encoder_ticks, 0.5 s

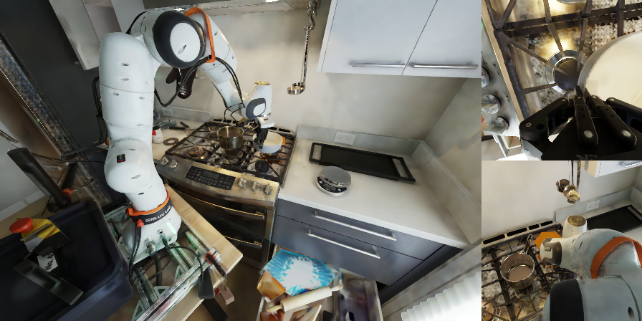R joints -20 17 17 -123 -1 147 75, 598 -25 141, 12 4 -99, 97 19 12, 5. Camera -74 -518 648, 58 57 -59, 69 -73 -2
1826,2242,2237,647,2036,3719,2903,5

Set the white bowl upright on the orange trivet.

1902,2394,2218,901,1974,3616,2989,0
